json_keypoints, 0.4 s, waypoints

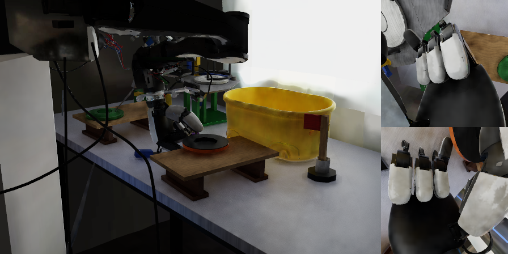R 271 -70 69, -9 -96 -27, -2 -27 96, 46, tips 33 109 76, 35 38 82, 22 77 10, 38 76 -3, 52 74 -17. L 488 220 188, 92 -16 -35, -35 4 -94, 24, tips 33 -93 73, 34 -43 75, 21 -71 12, 36 -70 -1, 51 -70 -13. Camera -400 -886 438, 60 74 -30, 78 -63 0
{"right": {"points": [281.4, 45.1, 102.2, 271.3, -60.9, 37.6, 270.1, -78.9, 101.4], "thumb": [32.6, 109.5, 75.8], "index": [35.0, 38.4, 81.6], "middle": [22.3, 77.3, 9.7], "ring": [38.3, 75.7, -3.1], "little": [51.7, 74.0, -17.4]}, "left": {"points": [377.6, 239.1, 229.8, 480.7, 220.5, 167.1, 496.1, 218.9, 208.4], "thumb": [32.8, -93.4, 73.3], "index": [33.5, -42.9, 75.4], "middle": [21.3, -70.9, 11.7], "ring": [35.5, -69.9, -0.6], "little": [51.2, -69.6, -12.8]}}

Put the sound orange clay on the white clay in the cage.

{"right": {"points": [281.4, 44.8, 103.0, 270.9, -67.1, 59.9, 270.5, -72.7, 79.1], "thumb": [34.3, 92.0, 71.9], "index": [35.1, 56.2, 75.9], "ring": [38.3, 75.8, -3.1]}, "left": {"points": [377.7, 239.0, 229.7, 479.6, 220.5, 164.1, 497.1, 218.6, 211.2], "thumb": [32.9, -92.8, 73.2], "index": [33.5, -43.4, 75.3]}}
